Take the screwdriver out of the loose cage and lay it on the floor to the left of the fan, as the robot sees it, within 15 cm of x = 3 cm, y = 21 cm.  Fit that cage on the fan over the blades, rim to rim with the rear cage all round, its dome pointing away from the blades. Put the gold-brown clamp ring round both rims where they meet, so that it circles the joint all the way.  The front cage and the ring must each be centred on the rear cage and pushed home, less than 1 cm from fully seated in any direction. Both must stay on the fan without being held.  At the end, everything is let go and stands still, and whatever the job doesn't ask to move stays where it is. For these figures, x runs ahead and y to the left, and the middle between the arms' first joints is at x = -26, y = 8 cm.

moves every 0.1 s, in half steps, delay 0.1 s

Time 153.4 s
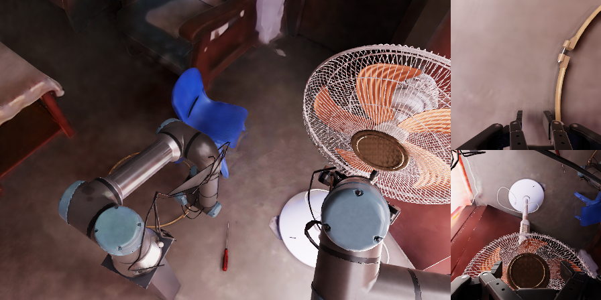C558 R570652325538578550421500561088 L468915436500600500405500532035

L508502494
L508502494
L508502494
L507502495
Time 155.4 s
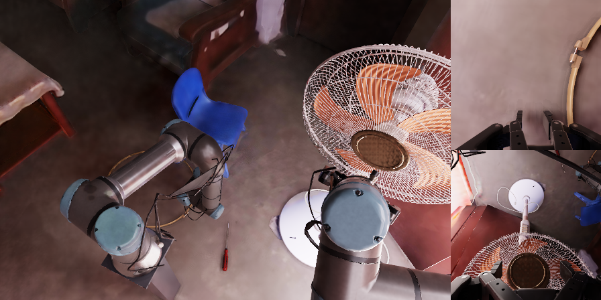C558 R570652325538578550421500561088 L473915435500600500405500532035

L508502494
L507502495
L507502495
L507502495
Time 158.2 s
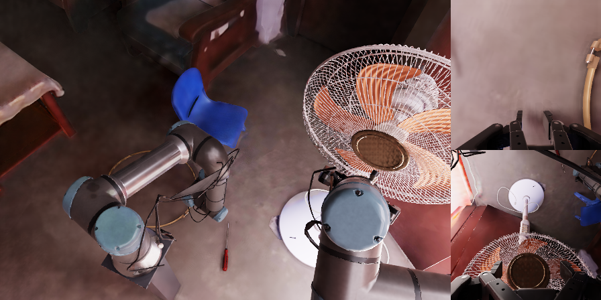C558 R570652325538578550421500561088 L479915432500600500405500532035

L508502494
L508502494
L507502495
L507502495
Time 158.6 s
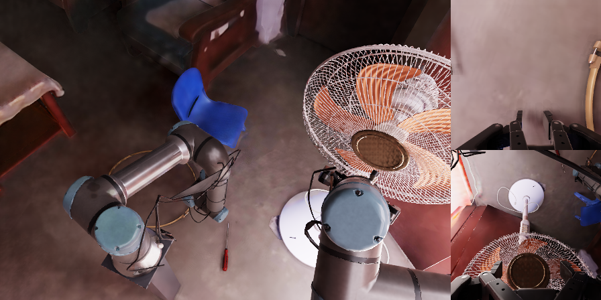C558 R570652325538578550421500561088 L480915432500600500405500532035

L507502497
L507502497
L507502497
L507502497
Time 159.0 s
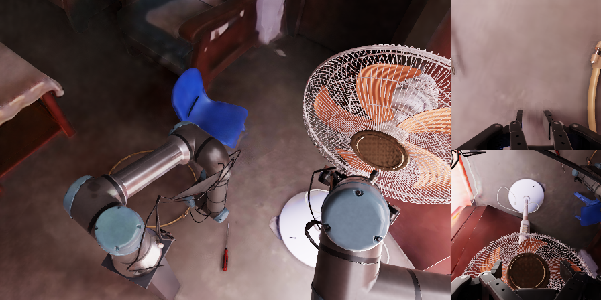C558 R570652325538578550421500561088 L481915432500600500405500532035

L507502495
L508502494
L508502494
L508502494
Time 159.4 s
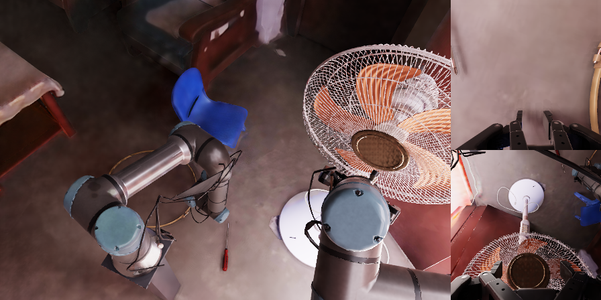C558 R570652325538578550421500561088 L482915431500600500405500532035

L507502495
L507502497
L507502497
L507502497
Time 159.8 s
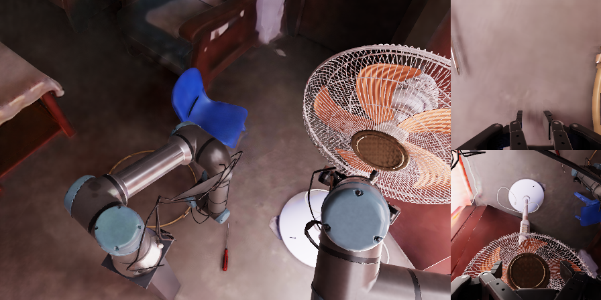C558 R570652325538578550421500561088 L483915431500600500405500532035

L507502497
L507502495
L508502494
L508502494
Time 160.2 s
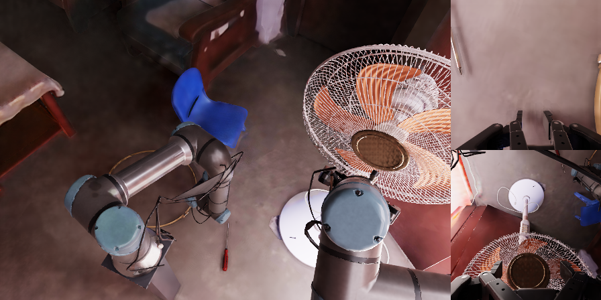C558 R570652325538578550421500561088 L484915431500600500405500532035

L507502495
L503502497
hold
hold
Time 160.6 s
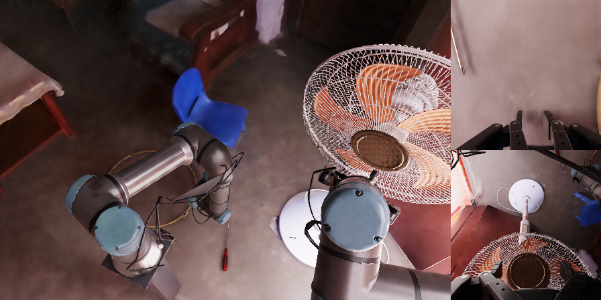C558 R570652325538578550421500561088 L484915431500600500405500532035

hold
L468496512
L395486540
L323476561
L305472562
L343476550
L395484529
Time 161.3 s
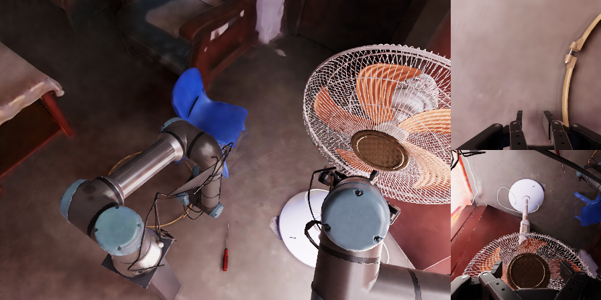C558 R570652325538578550421500561088 L468913436500600499405500532035

L442490517
L471494508
L487496506
L495498504
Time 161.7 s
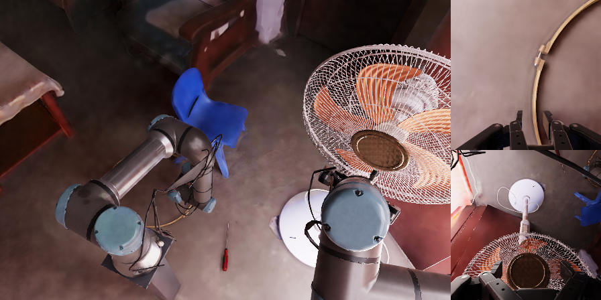C558 R570652325538578550421500561088 L458912439500600499405500532035

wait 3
L499500503
L499502503502498499500
L499504503
L498506501502496499500
L497508499
